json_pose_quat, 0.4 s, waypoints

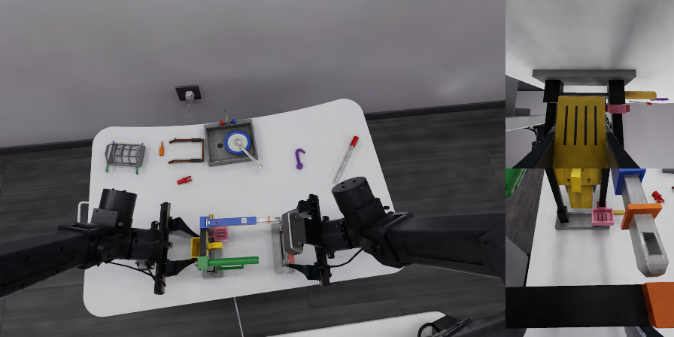R 229 -91 65, 6 76 -65, 100 -8 0, 82. L 242 93 65, -8 -76 -64, 99 -10 -1, 40. Camera 135 -7 743, 37 -5 -93, -13 -99 0
{"right": {"position": [0.229, -0.091, 0.065], "rotation": [0.285, -0.665, -0.617, -0.310], "gripper": 0.082}, "left": {"position": [0.242, 0.093, 0.065], "rotation": [0.281, 0.673, 0.607, -0.316], "gripper": 0.040}}

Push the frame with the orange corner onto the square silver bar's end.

{"right": {"position": [0.230, -0.082, 0.065], "rotation": [0.286, -0.665, -0.616, -0.311], "gripper": 0.041}, "left": {"gripper": 0.000}}
